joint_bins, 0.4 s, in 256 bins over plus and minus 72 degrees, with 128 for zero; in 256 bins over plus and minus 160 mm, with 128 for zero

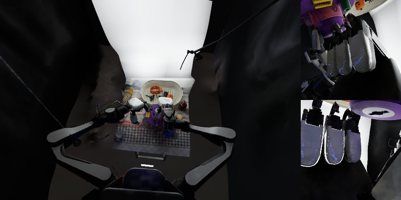R joints -12 -72 46 104 62 -142, 448 -46 123, 13 63 -76, -98 20 0, 70, tips 33 120 73, 35 23 80, 22 74 7, 37 72 -7, 50 71 -23. L joints 17 -50 51 65 -1 -16, 401 58 132, -31 -57 -76, 87 -49 2, 87, tips 19 -129 80, 19 -15 83, 19 -76 9, 34 -74 0, 49 -77 -18. Camera -94 -8 1162, 52 1 -86, 4 -100 1

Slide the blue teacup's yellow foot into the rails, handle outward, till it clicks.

128 128 128 128 128 128 72 128 128 128 128 128 128 128 128 128 128 128 128 128 128 128 143 129 150 157 73 121 203 129 131 128 128 126 128 128 128 128 128 128 128 128 128 128
